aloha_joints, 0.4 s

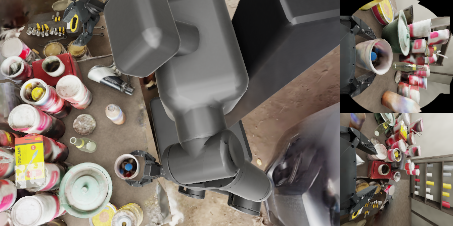R joints 26 -12 -32 -156 -3 70 41, 375 -335 431, 80 20 -57, 27 -96 3, 108. L joints 34 22 -18 -82 8 -30 3, 267 176 155, 89 -29 -34, -31 -95 0, 106. Camera 75 241 1175, -5 -26 -96, -98 17 0
[0.594, 0.384, -0.320, -1.437, 0.147, -0.530, 0.049, 0.98, 0.451, -0.217, -0.551, -2.723, -0.045, 1.227, 0.723, 1.00]

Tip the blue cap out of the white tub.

[0.615, 0.394, -0.318, -1.486, 0.151, -0.502, 0.054, 0.60, 0.451, -0.217, -0.551, -2.723, -0.045, 1.227, 0.723, 1.00]
